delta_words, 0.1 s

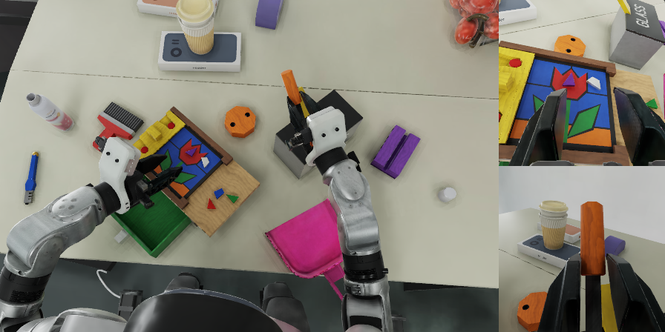R 77 549 320, -42 -3 90, 90 -9 42, 17. L -133 594 225, 67 42 62, 74 -24 -63, 35. Camera 728, 0 94 35, 100 0 0

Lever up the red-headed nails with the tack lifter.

R left 4 up 9 away 1 tipaway 1 close 17 L right 43 up 16 away 31 tipnear 4 ccw 2 tipright 7 open 3
